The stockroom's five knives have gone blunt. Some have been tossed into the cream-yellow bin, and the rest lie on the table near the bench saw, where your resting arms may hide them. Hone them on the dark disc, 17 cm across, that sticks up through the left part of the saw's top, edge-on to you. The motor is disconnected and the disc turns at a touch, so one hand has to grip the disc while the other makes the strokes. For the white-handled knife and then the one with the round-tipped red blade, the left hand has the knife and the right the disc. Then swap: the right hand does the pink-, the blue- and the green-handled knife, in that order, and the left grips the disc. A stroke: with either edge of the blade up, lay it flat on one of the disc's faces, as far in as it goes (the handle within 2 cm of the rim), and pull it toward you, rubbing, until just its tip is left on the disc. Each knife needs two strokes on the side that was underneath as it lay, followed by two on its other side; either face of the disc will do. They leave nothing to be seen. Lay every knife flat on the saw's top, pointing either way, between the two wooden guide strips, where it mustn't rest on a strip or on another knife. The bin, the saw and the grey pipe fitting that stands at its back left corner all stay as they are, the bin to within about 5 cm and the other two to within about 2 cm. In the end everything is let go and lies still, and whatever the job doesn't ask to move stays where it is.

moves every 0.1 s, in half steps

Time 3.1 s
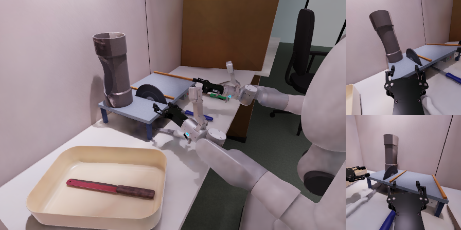C532 R522593472403482513515492599070e664611447 L487593422438489578574526562070e577607309

Le481486484
Le459470467
Le449460462
Le447456466
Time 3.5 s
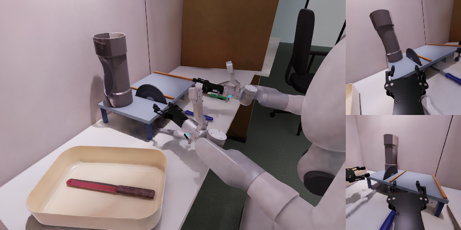C532 R522593472403482513515492599070e664611447 L487593422438489578574525563070e571602304

Le447452470
Le448448474
L494498495e444440475
L491502491e440432475
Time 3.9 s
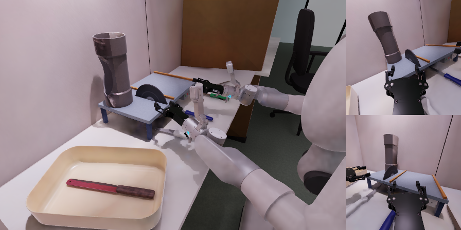C532 R522593472403482513515492599070e664611447 L488592424439489579575526561070e562594300

L491504489e440426479
L489506487e440422483
L489508485
L488508483
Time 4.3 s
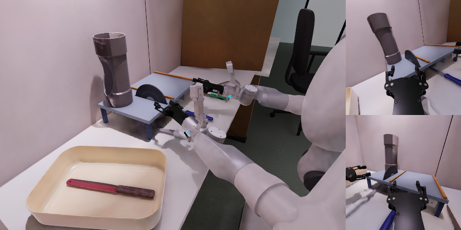C532 R522593472403482513515492599070e664611447 L488592424439489579574527561070e555585299

L491510485
L495508490
L498504496
L500506498
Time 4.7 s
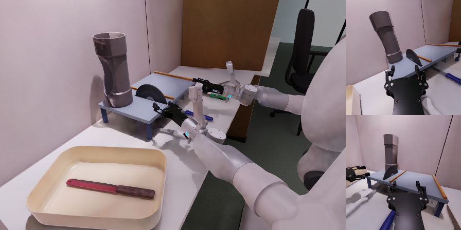C532 R522593472403482513515492599070e664611447 L487592423438489578574526562070e554583298

L500506498
L500504498
hold
hold
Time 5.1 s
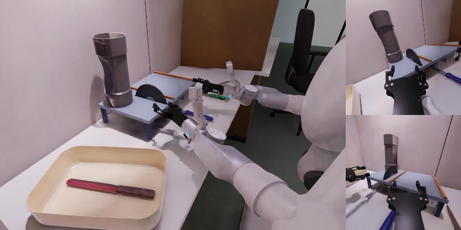C532 R522593472403482513515492599070e664611447 L487593422438489578574526562070e554583298

hold
L508510499497496492500
L514520499495492484500
L528528500492488477495
L534534497490486473495
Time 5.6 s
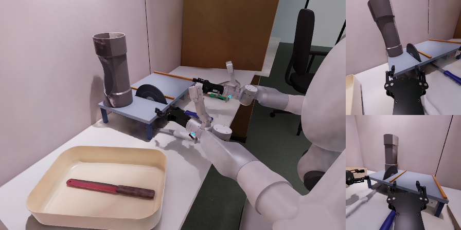C532 R522593472403482513515492599070e664611447 L490598421431502573572520567067e554583298

L542534498489486471489
L542536498491486471491
L544534500492486473487
L546534498491484471491
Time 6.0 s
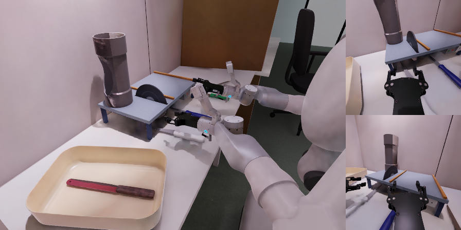C532 R522593472403482513515492599070e664611447 L497606420425522563566511574053e556586300

L550532498491484471488
L550532496492484473492
L552532493492482473494
L552530495492484473500
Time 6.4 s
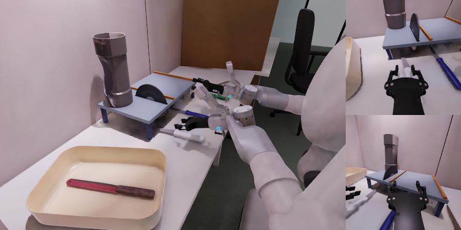C532 R522593472403482513515492599070e664611447 L506613417424541550557505582044e558591305

L536518503497492484500
L530514499499492488500
L530516493497490486500
L532516499497492484500
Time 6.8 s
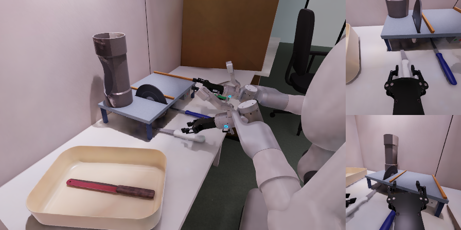C532 R522593472403482513515492599070e664611447 L512617416425551543551502586043e560595309

L524512500497492488500e526530524
L516506501497496492500e528528518
L516508501499496494500
L516508499499496494500
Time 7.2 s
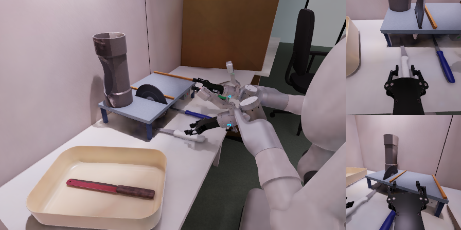C532 R522593472403482513515492599070e664611447 L515618415426555539548501588043e564599312

L518508498499496492500
L516506499497496492500e525522516
L516506499497496494500e532526517
L514508501499496494500
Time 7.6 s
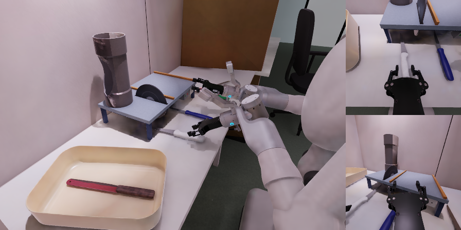C532 R522593472403482513515492599070e664611447 L517620415428559536545501589043e567602315

L508504501
hold
hold
hold
L496512502499498494500
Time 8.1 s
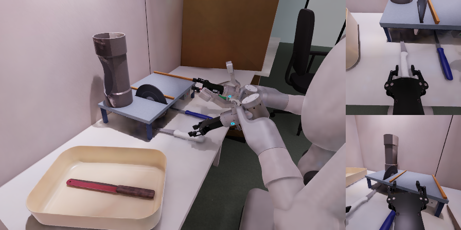C532 R522593472403482513515492599070e664611447 L518620415428560535544500590043e569603317

L490524505497496488500
L488530505495492486500
L488528505493490487500e557538553
L496532504495492488500
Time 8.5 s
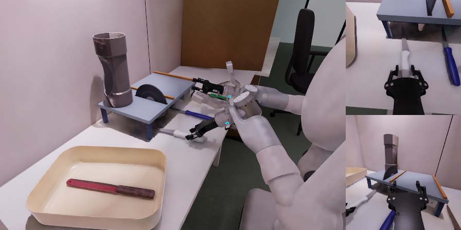C532 R522593472403482513515492599070e664611447 L515626415432567529540501592043e574607323

L502532504499496488500
L496516502
L496508502
L498504502500500500460e523510508
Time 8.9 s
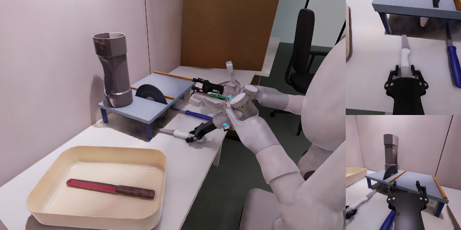C532 R522593472403482513515492599070e664611447 L515629416434570528539500592037e576608325

L500504500500500500460e523510508
L504506502502500498469
L504504502500500500470
L504504500500500500470
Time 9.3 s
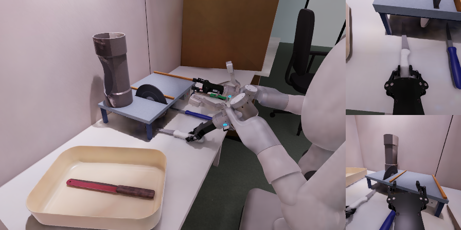C532 R522593472403482513515492599070e664611447 L515629416434569528538499592030e579609326

L504504500500500500470
L504498500502502498490
L504490500504502498490
L506480497513504493490
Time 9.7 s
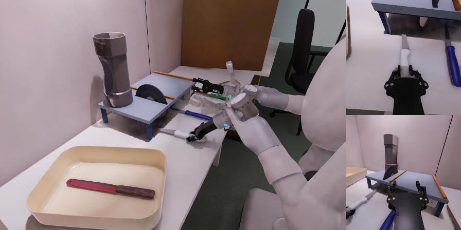C532 R522593472403482513515492599070e664611447 L516628416436570531540496592030e580610325

L508470495521504492490e533514489
L507468491527504490490e540516478
L515476493531506485490
L513476489531508485490
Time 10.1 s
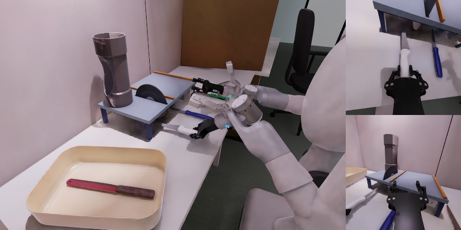C532 R522593472403482513515492599070e664611447 L519623416445568548544475586030e585612320

L511476485529506483490
L513476483528506481490
L515476483528506481490
L518480478524504480490
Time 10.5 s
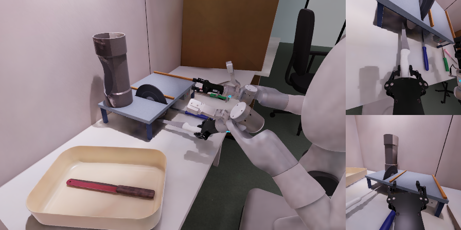C532 R522593472403482513515492599070e664611447 L524619414458564565543451576030e589611311

L520482476522504476490
R488496495498502496500 L520480476524506476490
R473492492495504490500 L520480474524506476490
R452478482491508485495 L520480474520504476490
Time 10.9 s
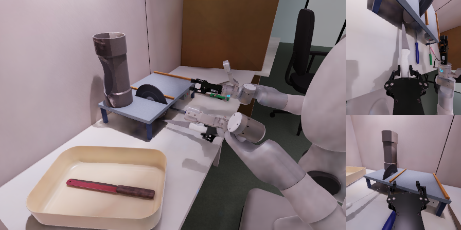C532 R518593472402489517517494598069e661612446 L530616410475558577535432564030e593611306

R438472477488510481495 L518478474518504478490e504488457
R450470476493506487500 L510484481513502487490e499486460
R450470478493508487489 L508482479513502491490
R442476477488510479489 L517472482521504486490
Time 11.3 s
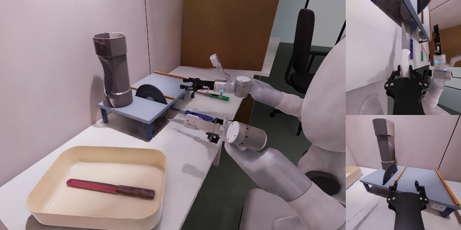C532 R508591468403505524524498597059e648611444 L534612407484551585528420553030e594609299

R445470473489508485493 L510476481517504488490
R446466475491510485488e417476497 L508472481517502490490e507486465
R439476473488512477489e403466496 L511460483523502488490e509484461
R447468472493506485493 L509468483517502490490
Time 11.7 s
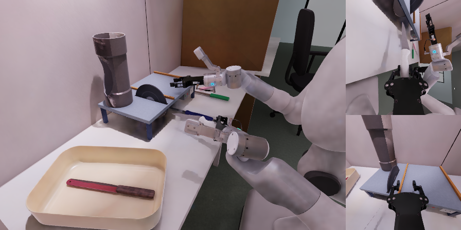C532 R497586463407521530531501595045e630607441 L537606404491539592522411540030e597607293

R447468470490508483492 L501464490519498492490
R441480473488514475493 L497452494527496490490
R453472472491508485495e425452490 L498464496519496492490e513496491
R456478476490508483500e431442512 L488468505517490492490e510500499
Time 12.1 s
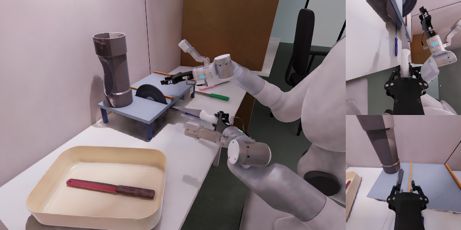C532 R488584459414537535539504592038e614597436 L537598404491526596515405527030e600607293

R450490484492514473500 L481458516521486488490
R441482473492514473500 L477456532523480484490
R448484484496512476500 L473464536519480484490
R468488497501508486500 L482472528513488489490
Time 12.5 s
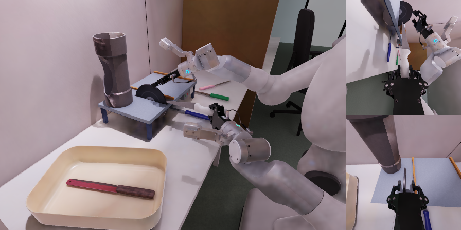C532 R479584455425554539547502588038e600581441 L532592409481515597501401516030e602610298

R476498504503506494500 L486478525509490491490
R478516504499504494500 L488482527507490491490
R482518506 L490482527507492491490
R484510505502502498500 L490482521507492493490
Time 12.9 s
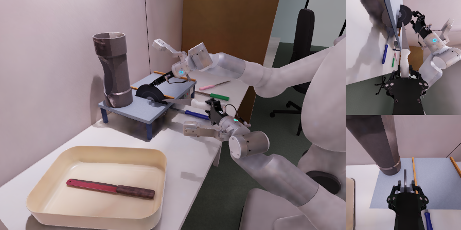C532 R475587455428557541550500587038e596574443 L530590414476512596493401511030e603612304

R488512503e491476515 L491486515506494495490
R490510503e493478517 L495490512504496498490
R493508513 L495490512504496498490
R493510509 L495490512504496496490
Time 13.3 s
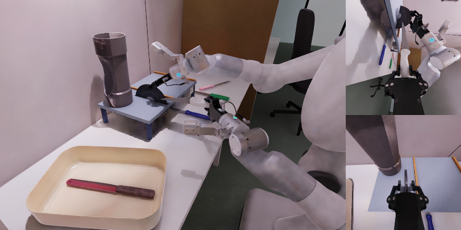C532 R473589456429557541550500587038e596571445 L530589416474510596489401508030e604613307

R493510507 L495490510
R494508505e497484514 L497490508502498498490
Re497484514 L498492504e505504516
R501496510 L498492502e505504514
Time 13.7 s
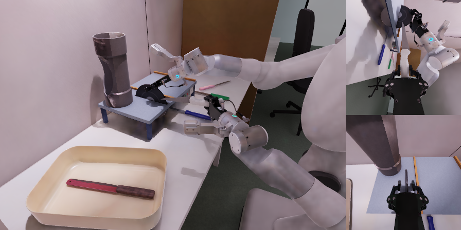C532 R472591456429557541550500587038e595569447 L530588418474510596487401507030e604613309

R500498504 L496492498
L496494496
L496494498
L496496498
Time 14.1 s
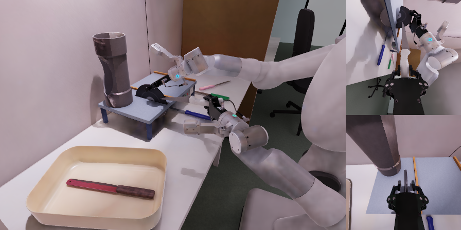C532 R472591456429557541550500587038e595569447 L529588418473510596487401507030e604614310

L498496500
hold
hold
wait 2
R500500500498500498481 L475504516
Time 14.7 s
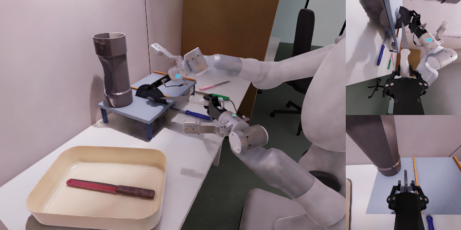C532 R472591456429557541550500587035e595569447 L528588418473510596487401507030e603614311

R500500502498500498481 L451508534
R500498500500500498488 L443508541
R500500500500500500478 L446506543
R500500500500500500480e499486516 L444508543
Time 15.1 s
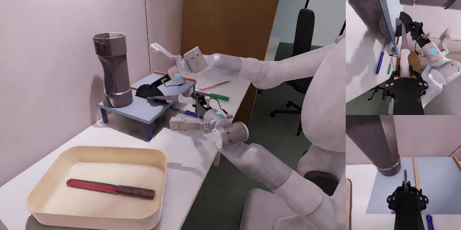C532 R472591457429557541550500587008e595568447 L517590426473510596487401507030e594614318

R500500500500500500489e500484518 L446506543
R500500500502498498494 L444506543
R500500500500500500494 L442506543
R500502500500500500494 L443506541e442480525
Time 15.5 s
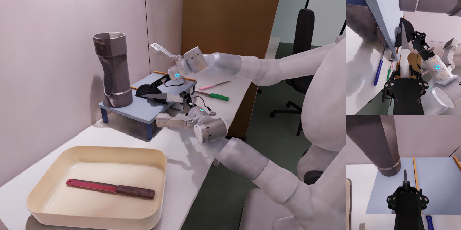C532 R472591457429557541550500587006e595567449 L506592434473510596487401507030e584612325

L470500527e461486509
Re499484516 L493500513500504500490
Re500482518 L503500506
L503502506500504500490
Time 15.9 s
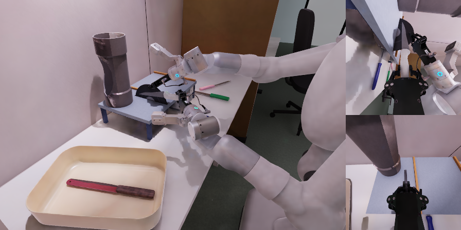C532 R472590457429557541550500587006e595565451 L504592437474510596487401507030e580610326

L520498494500506500490
L535496483500508500490
L552496471500508500490
L559498467500506498490
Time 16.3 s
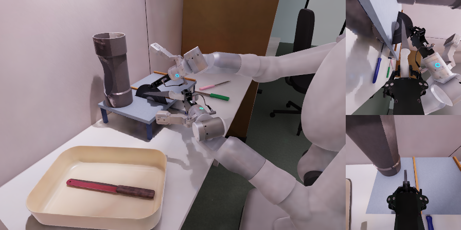C532 R472590457429557541550499587006e595565451 L511590433479509597488401507030e582611322

Re499486512 L567498462500506498490
Re499484514 L567498462500506498490
L542502476
L540502476500504500490
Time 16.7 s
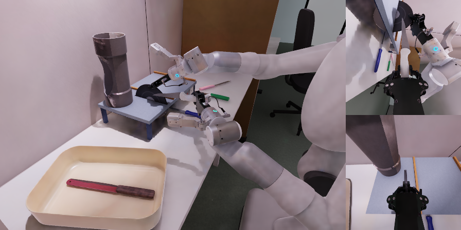C532 R472590457429557541550499587006e595563452 L521589427482509598488401507030e590612315

L554496469502506500490
L555498467500508498490
L548502474500508498490
Re499484510 L515504485e516502497
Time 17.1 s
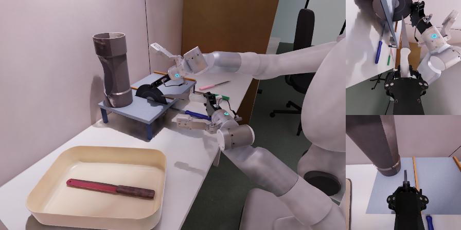C532 R472590457429557541550500587006e595563452 L530588422486508599489401507030e594612310

Re499482512 L490506495e501502512
L457508516
L442508531
L447504533
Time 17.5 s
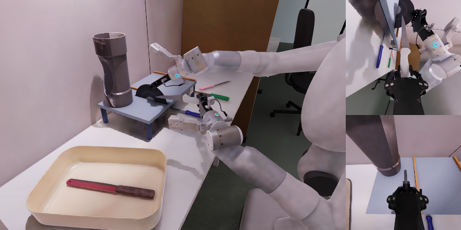C532 R472590457429557541550499587006e595561453 L522590425487508599488401507030e589612315

L447504533
L441508535
L447506533
Re499488508 L449504533e464488547
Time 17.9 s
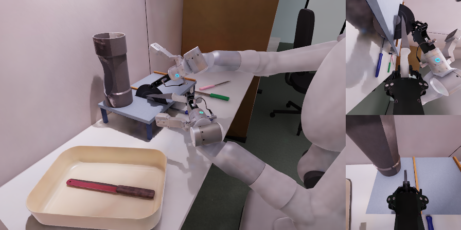C532 R472590457429557541550500587006e595561454 L512591431487509599488401507030e581610322

Re499486508 L443506537e460484550
L445502533
L472498519
L497498510
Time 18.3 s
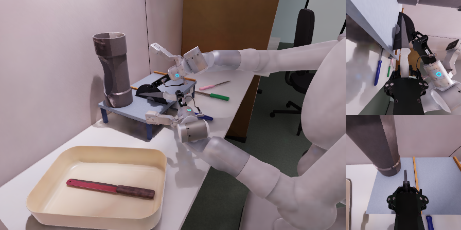C532 R472590457429557541550500587006e594559455 L504592436487508599488401507030e575608328

L505502508500504498490
L505502508
L518498494500504500490
L537496485500506500490
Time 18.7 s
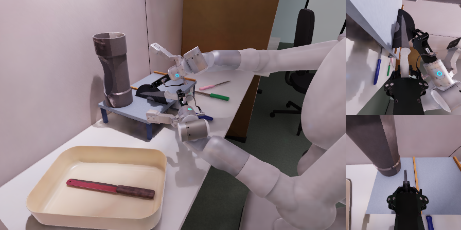C532 R472590457429557541550500587006e594559455 L506591436489508599488401507030e576608327

Re499486508 L554496471500508500490
Re499484508 L561496465500508498490
L565496462500508498490
L565498462500506498490e550516470
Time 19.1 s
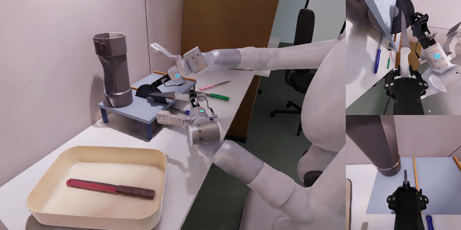C532 R472590457429557541550499587006e594557455 L518589430494508600488401507030e581610321

L540502476e537512487
L540500476502504498490
L554494469502506500490
L556498469500506500490
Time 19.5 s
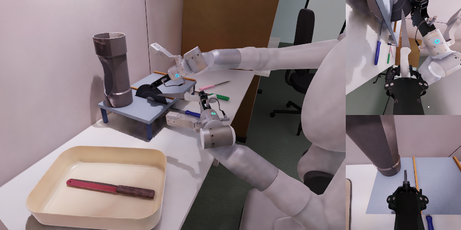C532 R472590457429557541550499587006e594557455 L527588424497507600488401506030e588612316

L548500474500506498490
L544500470
L541500468
Re499486506 L536502471498498498490
